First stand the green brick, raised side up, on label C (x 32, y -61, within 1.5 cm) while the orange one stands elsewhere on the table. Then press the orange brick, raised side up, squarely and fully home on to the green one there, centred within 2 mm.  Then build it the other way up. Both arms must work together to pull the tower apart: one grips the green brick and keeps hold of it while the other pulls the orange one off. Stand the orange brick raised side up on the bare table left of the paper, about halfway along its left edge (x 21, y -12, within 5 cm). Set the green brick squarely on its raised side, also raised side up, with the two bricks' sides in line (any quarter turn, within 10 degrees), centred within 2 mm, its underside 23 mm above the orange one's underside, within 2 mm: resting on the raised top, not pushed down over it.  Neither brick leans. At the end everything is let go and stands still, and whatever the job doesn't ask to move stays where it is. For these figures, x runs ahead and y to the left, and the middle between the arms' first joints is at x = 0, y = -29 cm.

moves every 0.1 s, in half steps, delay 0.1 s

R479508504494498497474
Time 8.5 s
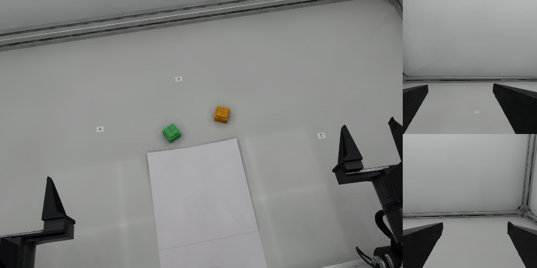C564 R570631318487505599599502513088 L425631288487502599599498513089

R460516507487494494474
R427530509477482490486
R419534510475482490500
R415538511473482489500
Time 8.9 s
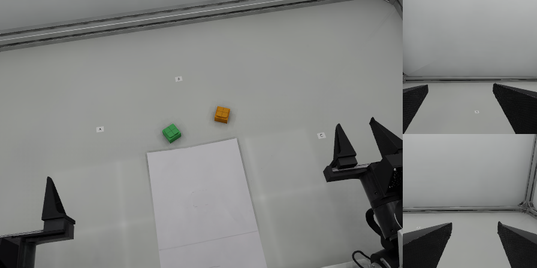C564 R564634320486513598599500514063 L425631288487502599599498513089

R413542509472482487500
R417542511472484485500
R419542510472484485500
R421542510472486487500
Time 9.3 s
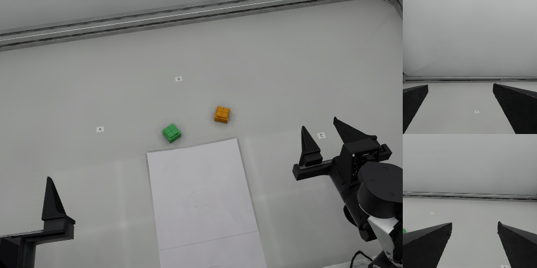C564 R549640322479529593597497523063 L425631288487502599599498513089

R423540511474486487500
R425536513476486486500
R425536513476488486500
R423536511476488488500
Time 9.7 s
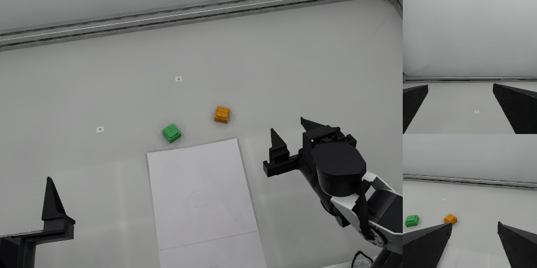C564 R534647325475546585595495531063 L425631288487502599599498513089

R423538509476488488500
R425538511476488488500
R423538511474486487500
R425536511476488488500
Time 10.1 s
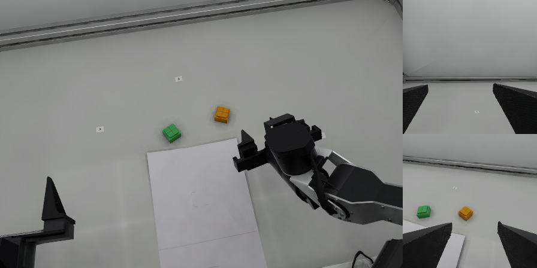C564 R522653327473559576592494538063 L425631288487502599599498513089

R427536511476488488500
R425536511476488488500
R427534511478488488500
R425536511477488490500
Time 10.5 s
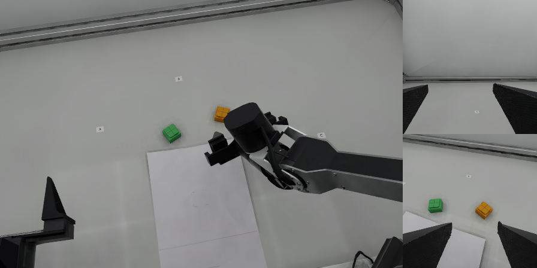C564 R509659329472572564589494545063 L425631288487502599599498513089

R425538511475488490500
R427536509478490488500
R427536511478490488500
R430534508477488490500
